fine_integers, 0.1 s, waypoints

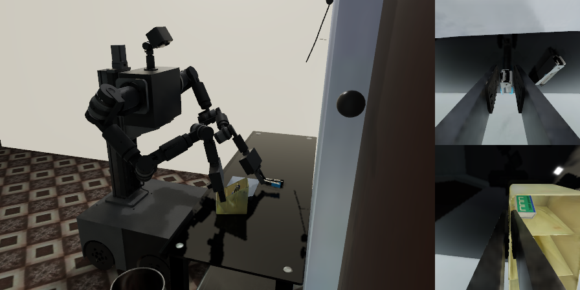R 453 -242 80, 20 8 -98, -33 94 0, 2. L 562 66 40, 56 -2 -83, 1 100 -2, 18. Camera 850 -1415 775, -32 88 -34, 94 34 0
45334,-24220,8036,-4938,28845,608,192,56202,6565,3983,83,25441,-287,1758

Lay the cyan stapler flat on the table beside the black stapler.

45421,-24293,8064,-4935,28843,603,0,56300,6669,3875,147,25429,-223,1011
